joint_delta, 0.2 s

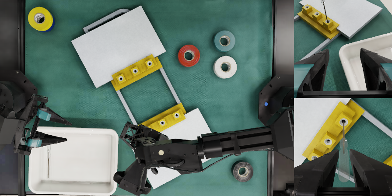R joints 10 26 -18 0 82 -55, -90 1 160, 1 0 -100, 42 91 0, 10. L joints -16 -62 77 -15 7 16, -75 230 196, -28 -88 -37, -95 31 -1, 40. Camera 33 20 884, -2 -2 -100, 2 -100 2

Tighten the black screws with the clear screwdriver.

R501503500499494815490 L500500500500500500501
